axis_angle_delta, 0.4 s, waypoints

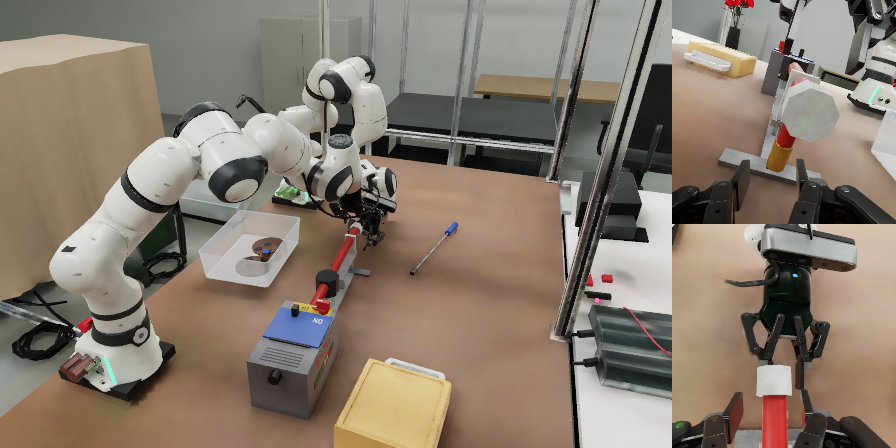R 335 137 166, -4 49 -87, 100 7 0, 56. L 342 173 61, 2 -98 -17, -95 -7 30, 45. Camera 767 -1175 890, -31 83 -47, 94 35 0

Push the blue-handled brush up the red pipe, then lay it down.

right rotation: -0.35 0.20 0.92 0.1; gripper: 5.6
left position: -0.4 2.5 0.8; rotation: -0.53 0.17 -0.83 1.0; gripper: 4.4
